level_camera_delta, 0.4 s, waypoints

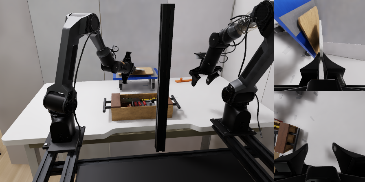R 298 347 886, -13 94 32, 93 0 36, 75. L -21 332 1061, 45 31 84, 14 -95 28, 6. Camera 475, 0 40 92, 100 0 0

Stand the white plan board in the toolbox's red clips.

R500500500500500500501 L500464500489495499494
